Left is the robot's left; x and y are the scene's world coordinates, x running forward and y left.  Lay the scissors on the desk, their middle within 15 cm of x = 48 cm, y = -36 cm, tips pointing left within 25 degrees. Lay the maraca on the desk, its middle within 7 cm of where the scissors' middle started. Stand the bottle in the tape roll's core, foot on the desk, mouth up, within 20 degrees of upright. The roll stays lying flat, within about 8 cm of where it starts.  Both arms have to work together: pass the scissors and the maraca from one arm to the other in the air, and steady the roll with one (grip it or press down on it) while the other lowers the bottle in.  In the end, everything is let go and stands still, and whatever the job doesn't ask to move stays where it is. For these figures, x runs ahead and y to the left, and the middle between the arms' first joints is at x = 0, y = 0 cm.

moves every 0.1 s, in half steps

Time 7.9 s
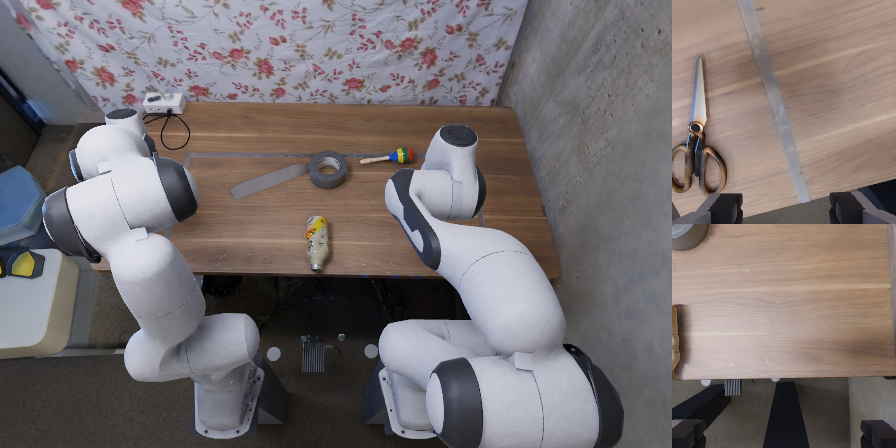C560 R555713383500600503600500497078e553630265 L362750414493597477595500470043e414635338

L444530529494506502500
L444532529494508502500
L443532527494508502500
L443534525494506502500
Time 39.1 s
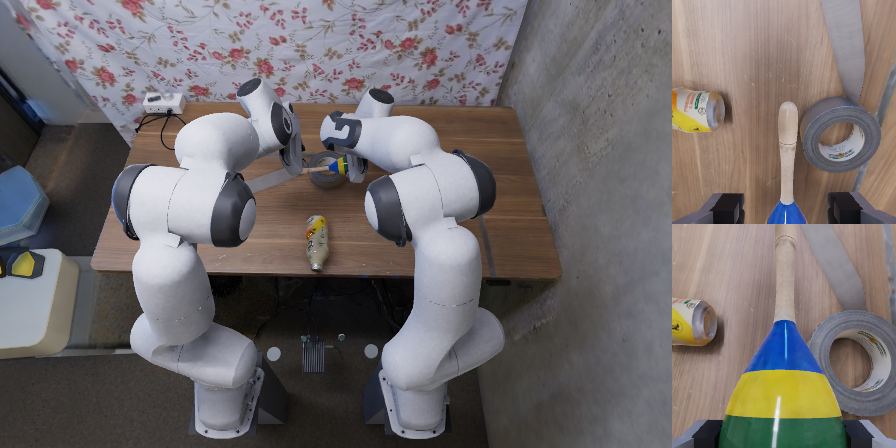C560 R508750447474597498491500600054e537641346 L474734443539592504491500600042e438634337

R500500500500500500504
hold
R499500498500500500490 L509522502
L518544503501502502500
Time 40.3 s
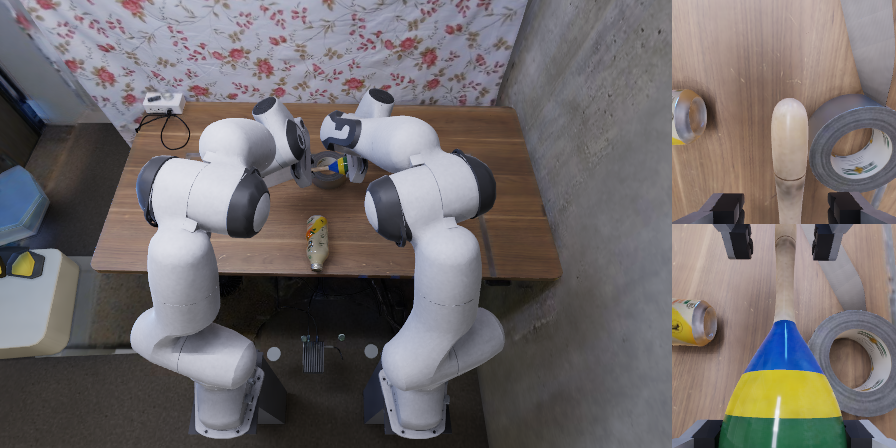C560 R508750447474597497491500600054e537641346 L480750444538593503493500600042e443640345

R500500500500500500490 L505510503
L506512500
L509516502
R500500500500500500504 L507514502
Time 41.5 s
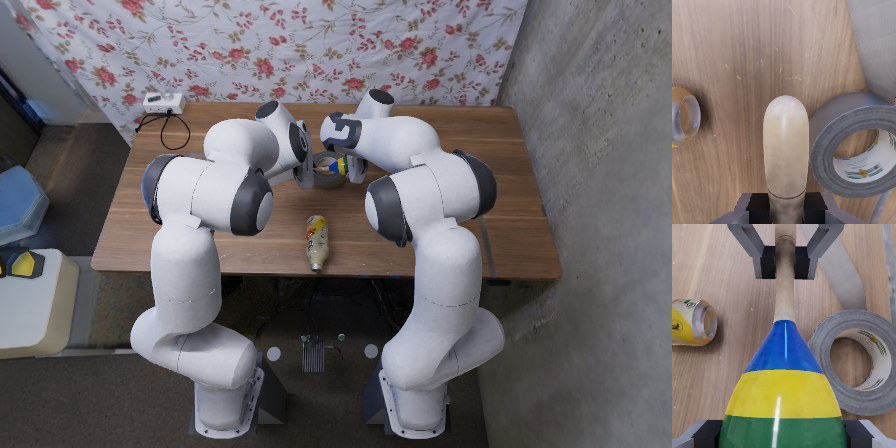C560 R509750447475597498491500600054e537641346 L482753444538592503493500600014e444641347

hold
R498500501500500500504
hold
R498500501500500500520
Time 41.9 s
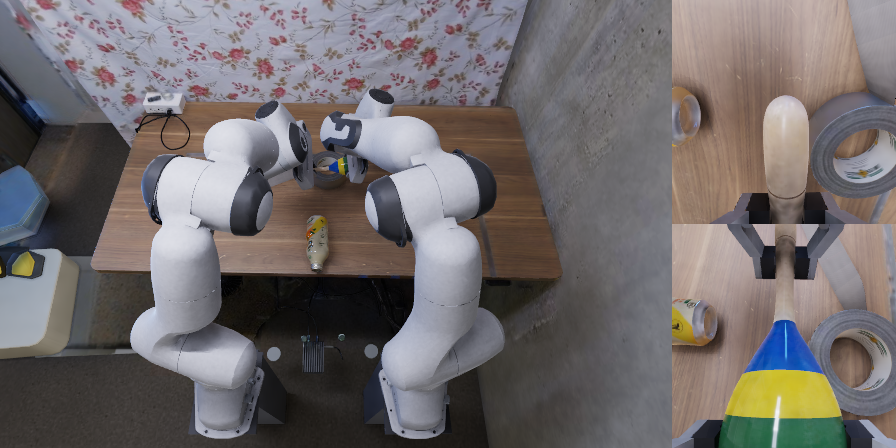C560 R509750447475597498491500600056e537641346 L482753444538592503493500600014e443641347

R498500501500500500520
R500500500500500500516
L497498503
L496498501
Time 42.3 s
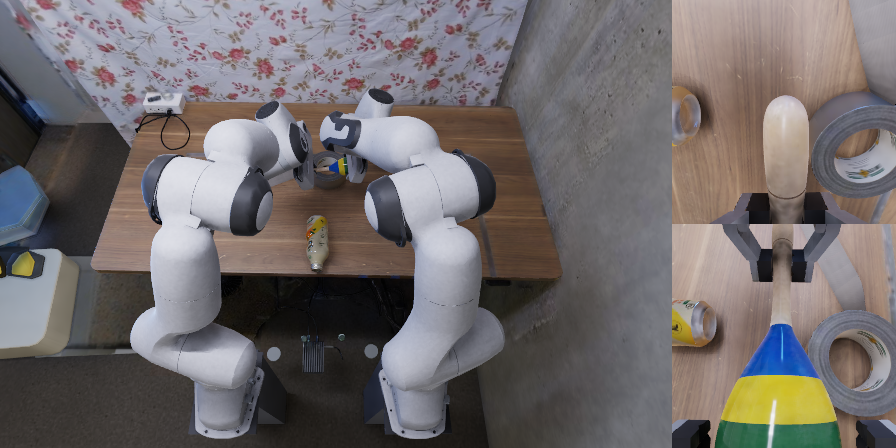C560 R508750447475597498491500600074e537641346 L482753444538592503493500600014e443641347

hold
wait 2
R506472500 L473500500
R514444498 L448500500
R508434479499490498500 L427500498
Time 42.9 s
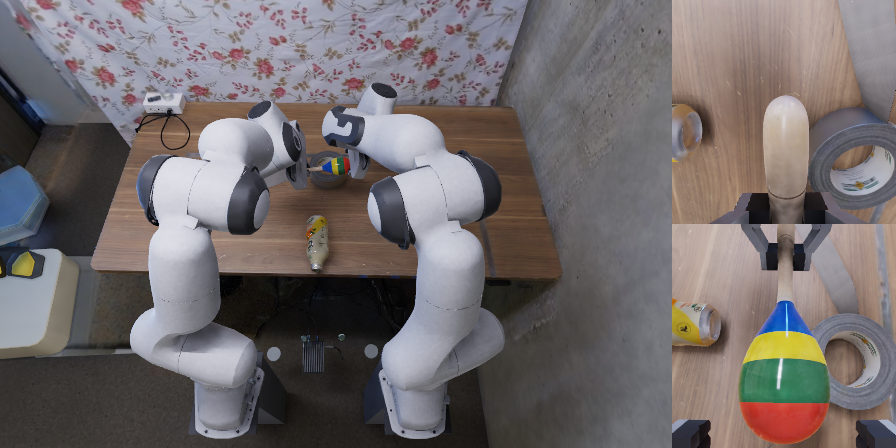C560 R510743446474597498490500599073e538639344 L475753445538593503493500600014e441641346

R499448461500478494500 L430498497499502498490
R488484458500476494500 L434500496500510500490
R487498468501480496500 L434500496500514500490
R490504474501482496485 L430500497500518500490
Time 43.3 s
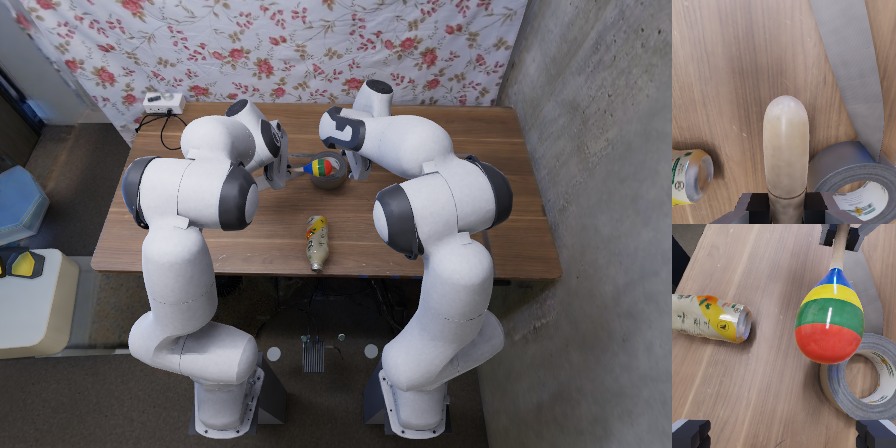C560 R508739439478597494474500597068e540635338 L460753444538593500500500600014e437640346

R490502474501482496485 L432500495499522498490
R485502471501480496495 L434502494499522498490
R488506472501480498508 L434502494500522500490
R488508474501482496500 L434504496500522500490
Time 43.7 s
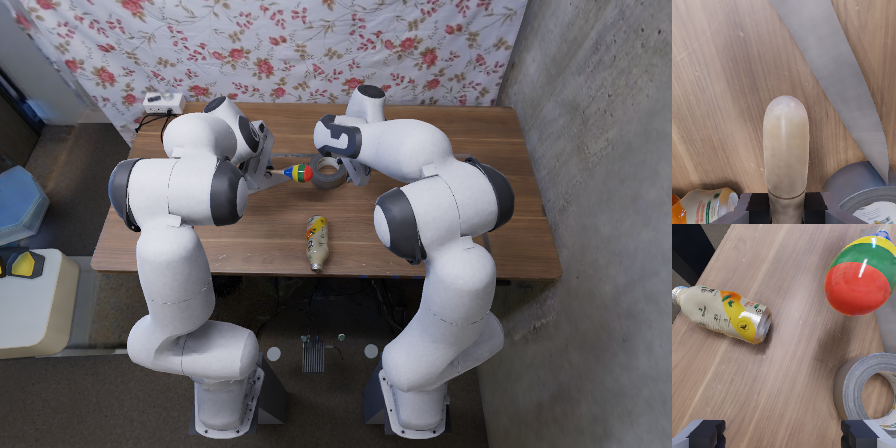C560 R505740434481598492461500592058e540633335 L446754442538592494516500599014e432640347

R488506474503482495500 L434504494500522500490
R486506475503480495500 L432504495499520498490
R486510475503480497500 L431504493500520500490
R489510476503482497500 L434504494500522500490
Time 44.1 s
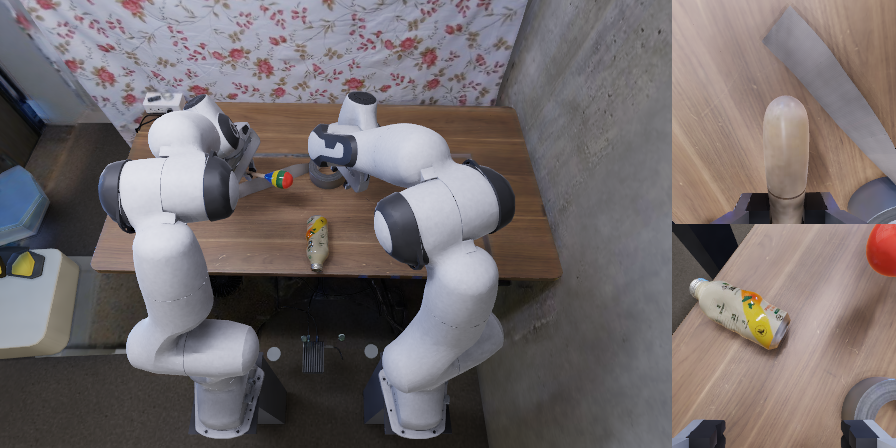C560 R502741428485598491448500585058e539632333 L432754441536592488532499595014e428641348

R487510477503482497500 L433506492500522500490
R486510475503480497500 L433506492498522499490
R487510477503480497500 L431504493500522500490
R489512476503482497500 L433504492500522500490
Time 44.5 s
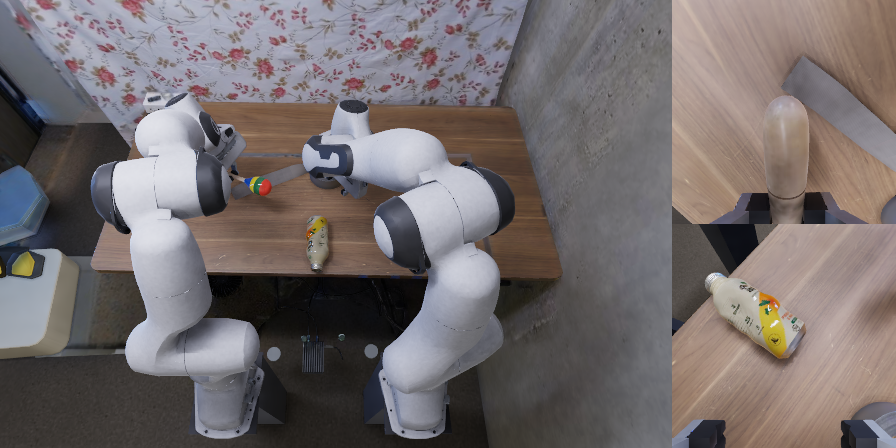C560 R499743423488599490436500577058e539632332 L418755438534592482547500588014e423642350

R487510477503482497500 L435504490500522500490
R486510475503482497500 L433506490498522499490
R486510475503480497500 L431506493500522500490
R489510476503480497500 L433506490500522500490
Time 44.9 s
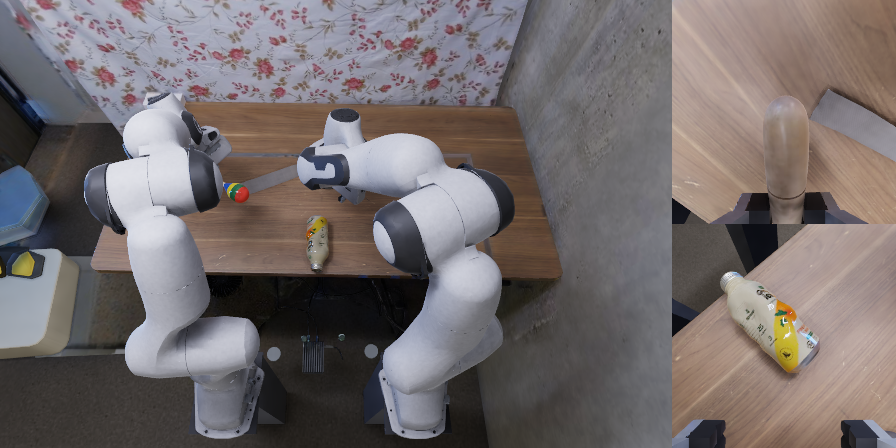C560 R497746418492599490426500567058e538631330 L403756436531592477560500580014e419644352

R488512479503482497500 L435506490500522500490
R487512477503482497500 L435504490499522498490
R486512475505480496500 L431506493500522500490
R489510476506480498500 L433506490500522500490
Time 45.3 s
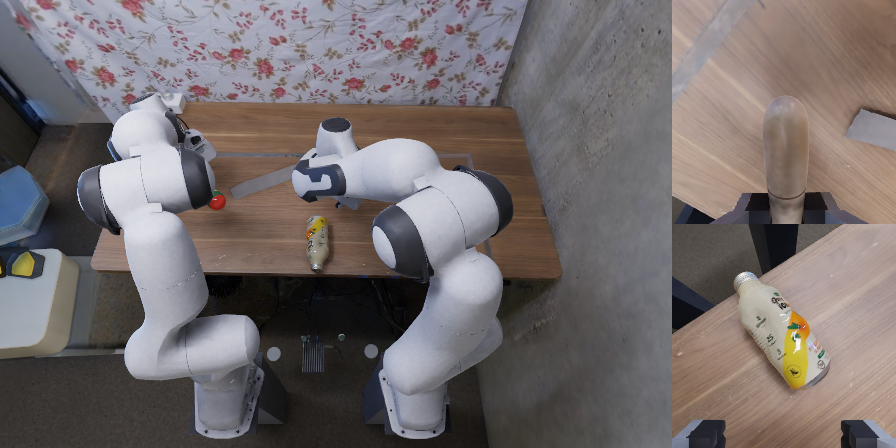C560 R494748413495600492417500556058e538631329 L389757433527592472572500569014e415646353

R489510476504482499500 L433506490500522500490
R487512477504482499500 L433506490499522498490
R485512477503480497500 L431506491500522500490
R487512477506480498500 L433506490498522501490
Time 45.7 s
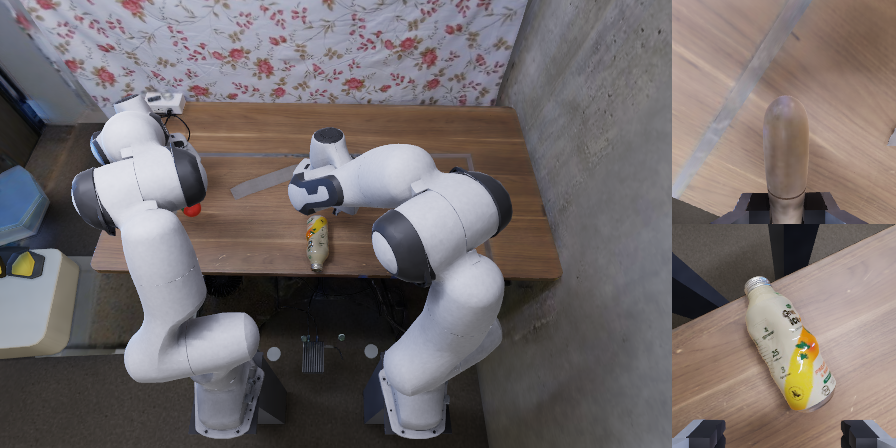C560 R491751408497600493410500543058e537630327 L375758431522592468583500556014e411649355

R489510476504482499500 L435506490498522501490
R489510476504482499500 L433510492499522498490
R487512477503480497500 L431512491500520500490
R486512479506480498500 L433514490500520500490
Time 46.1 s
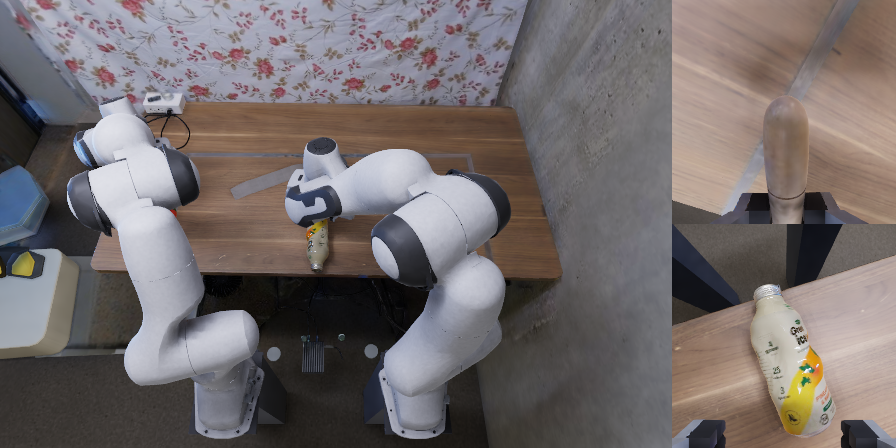C560 R488753403499600495405500530058e537630326 L361760428516592465590500543014e406653357

R489514476506480498500 L435514492500522500490
R489514476504482501500 L435520492499522498490
R489512476504482499500 L435526492500522500490
R489512478504482499500 L440532493500522500490
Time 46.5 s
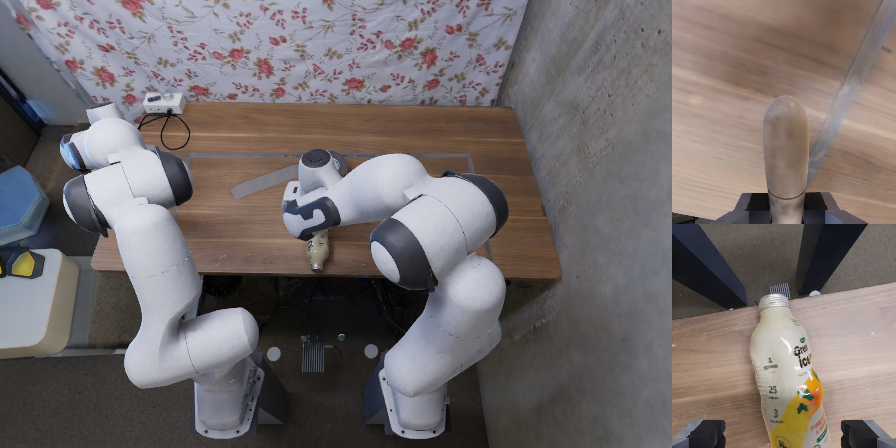C560 R486756398500600498401500516058e536630325 L347764426511592462596500528014e401658359

R489514478504482499500 L442536494500522500490
R489514478504484501500 L448546494500522500490
R490514480504484501500 L453554495502522499490
R492508488504490501500 L470558498502520499490
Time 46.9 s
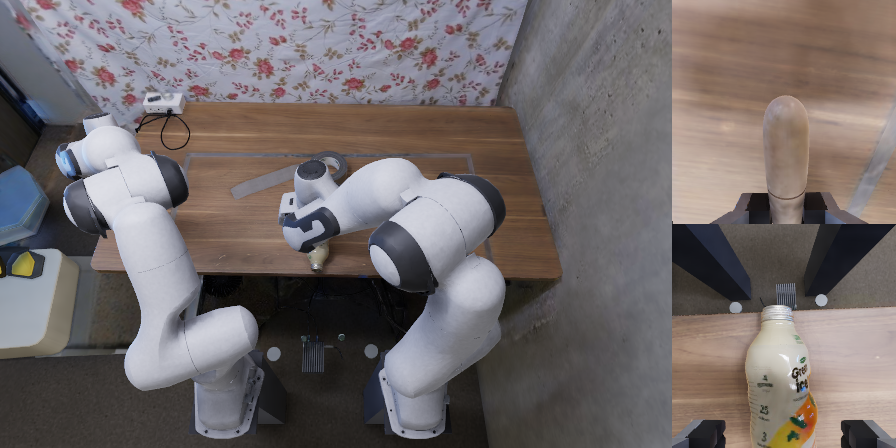C560 R484759394500600500400500505058e535630325 L337773424505592461599500512014e397664362

R497504497 L482552501500518500490
L488542503500514500490
L495534504500508500490
L498528501502506499490
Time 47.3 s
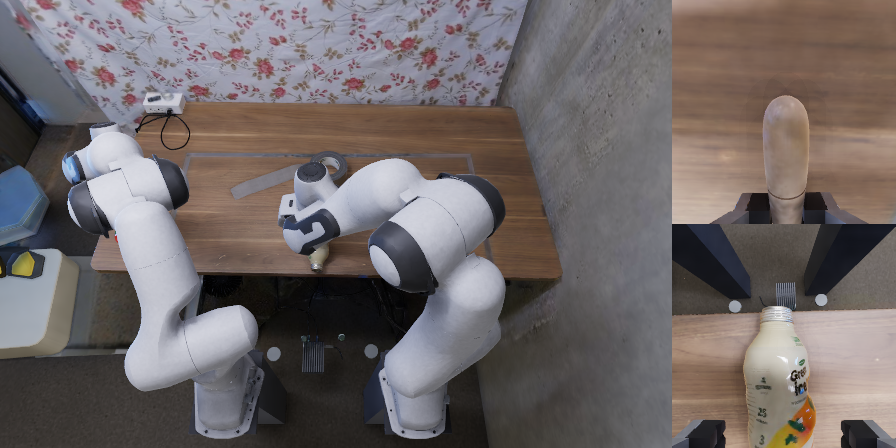C560 R484759394500600500400500504058e535630324 L335781424501592461600500503014e396669364

L501526502
L501522502500504500490
L499518502
L499516502
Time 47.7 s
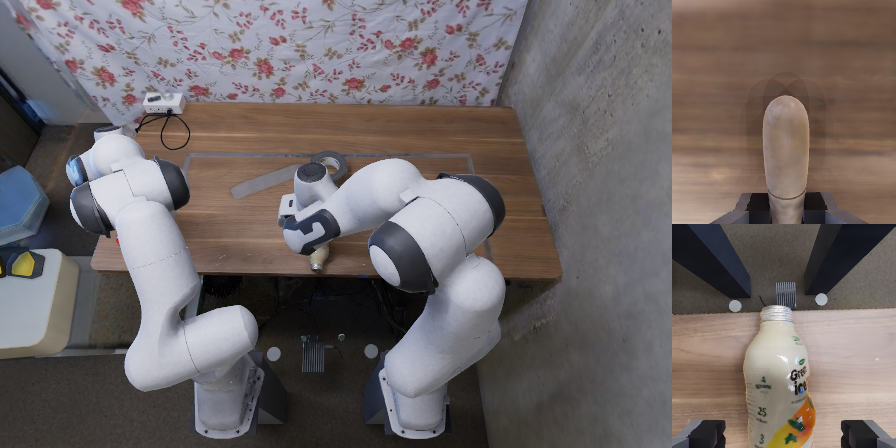C560 R484759394500600501400500504058e535630325 L335785424500592460600500501014e395671365

L501516502
L501516502
L501516504
L501510504
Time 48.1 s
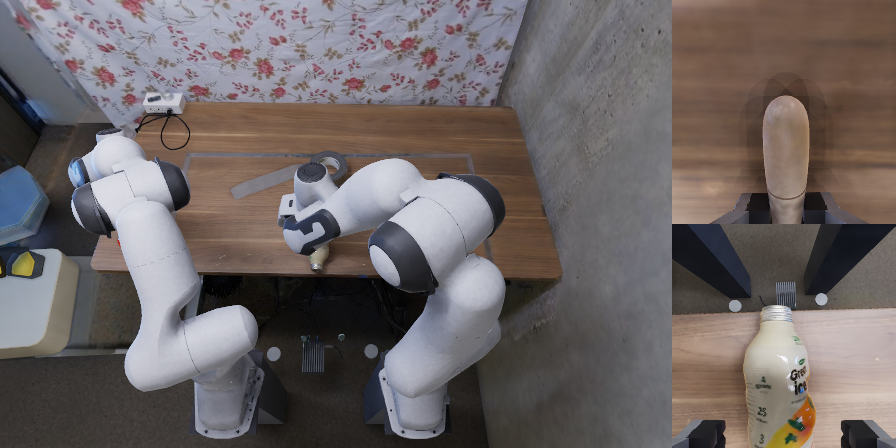C560 R484759394500600501400500504058e535630325 L335788424500592460600500501014e395672365

L501506502
hold
hold
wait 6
R501514481 L500500500500502500522
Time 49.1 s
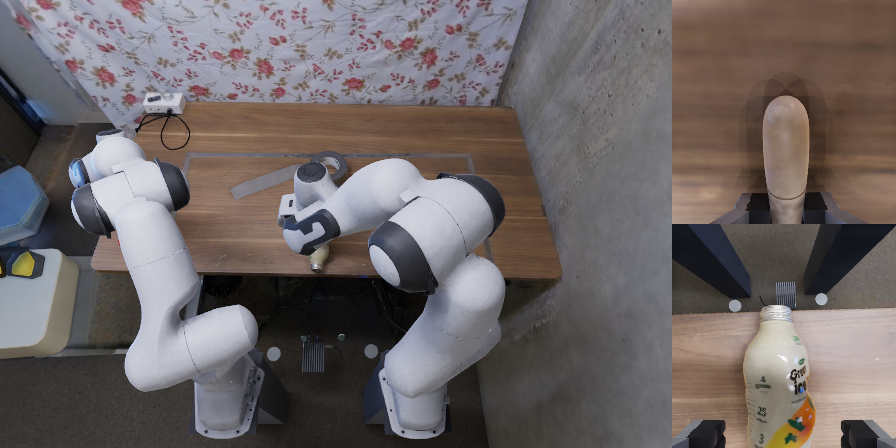C560 R484759393500600501400500504058e535630325 L335788424501592461600500501014e394673365

R502528464499498498500 L500500500500502500522
R503540451 L501478510500500500521
R501540454 L501454518
R503536460501498502500 L509432524
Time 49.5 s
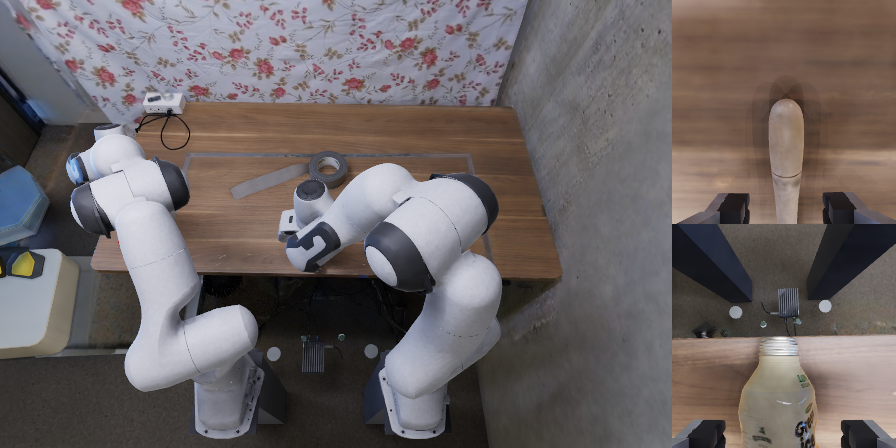C560 R484767385501600500400501503058e533631326 L335782427501592461600500501036e395671365

R503536462 L517428522
R502526472 L517450514
R502534477500498500500 L521456507
R502542477 L524456503
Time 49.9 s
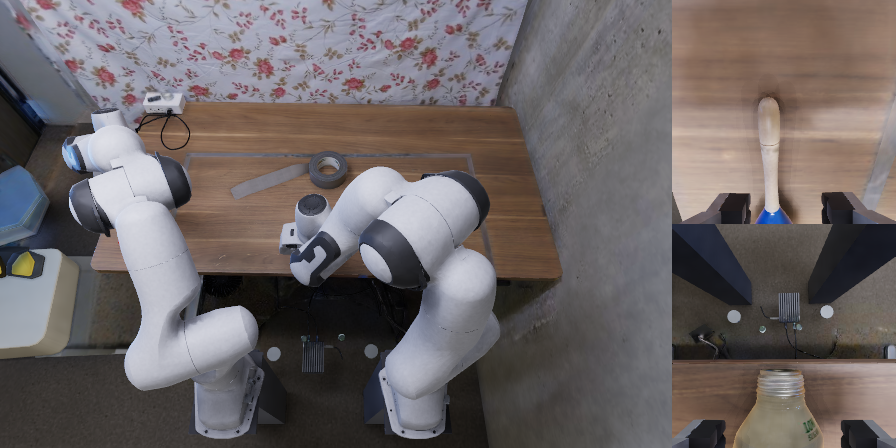C560 R485773379500600500400500502058e531632328 L339772430501592461600500501035e398665363

R503552480 L534446503
R503550489 L540446503
R502536499 L543454496
R501528502 L542458494
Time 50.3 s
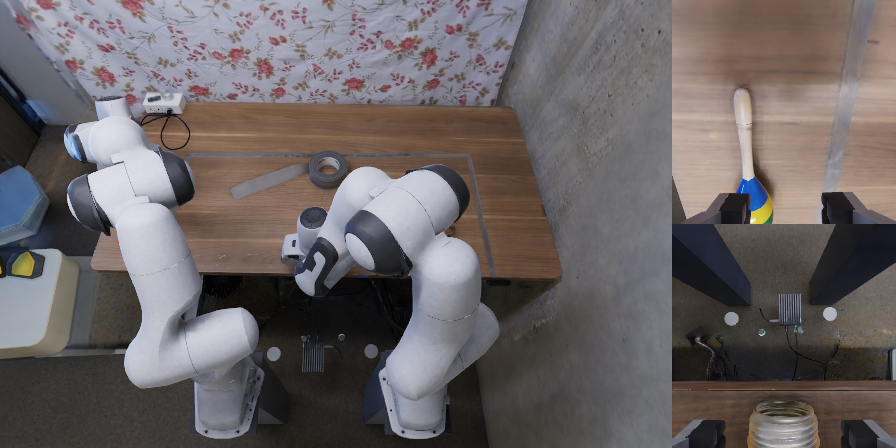C560 R485783376500600500400500501058e526637334 L347761430501592461600500501035e402658360

R499512502 L526472495
R500504500499500498465 L522476496
R502498499500500500465 L520482496
R502498499500500500480 L528476496
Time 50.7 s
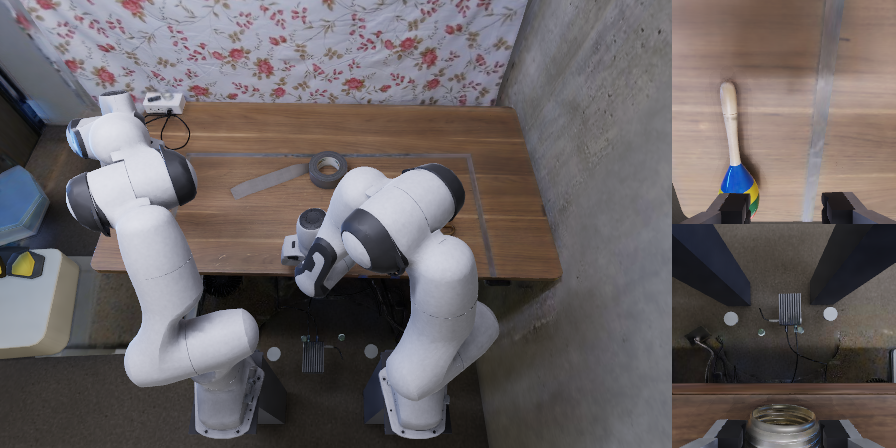C560 R485784376500600500400500501035e525638336 L352756430501592461600500501035e405654358

R502498501500500500489 L520478496
R502498499500500500489 L513486494
R502498499500500500489 L509490495
L514488498
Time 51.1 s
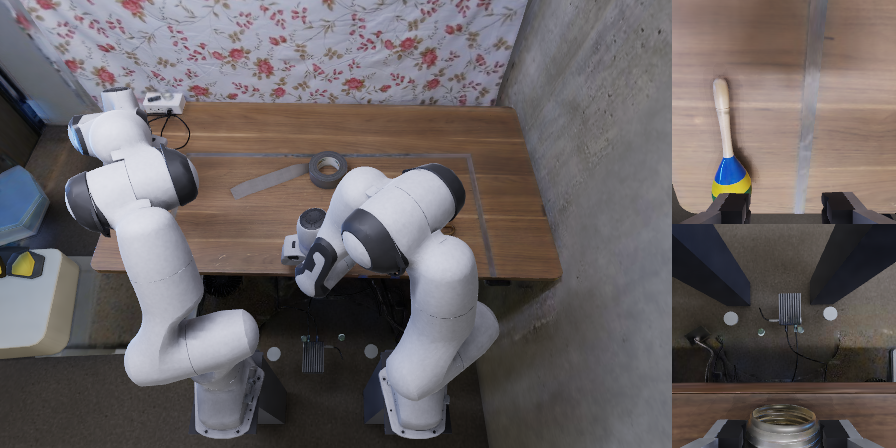C560 R485784376500600500400500502035e525638335 L355753430501592461600500501035e406652356

L514486498
L512490497
L509490495
L510490497
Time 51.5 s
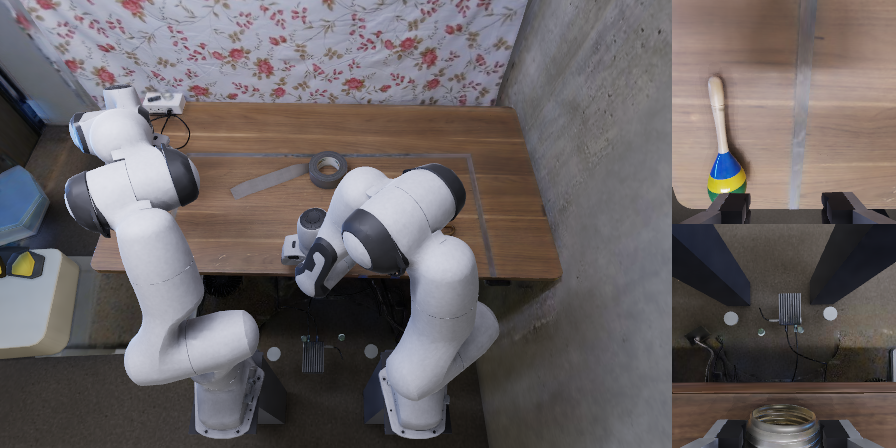C560 R485784376500600500400500502035e525638335 L357751429501592461600500501035e407650355

L506492498
L501498498
L499500498
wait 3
R501472502 L523500508506508500500
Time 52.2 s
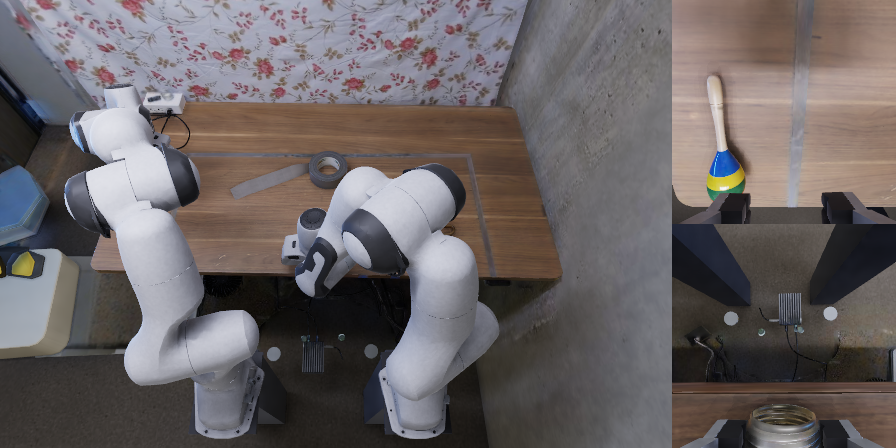C560 R485783377500600500400500502035e526637334 L358751430500592461600500500035e408649354

R501444504498502499490 L544500516510516499500
R502422508487514499490 L561502518515520500500
R505426509478524502490 L557504517515520500500
R502438514474528505490 L553504518518520497500
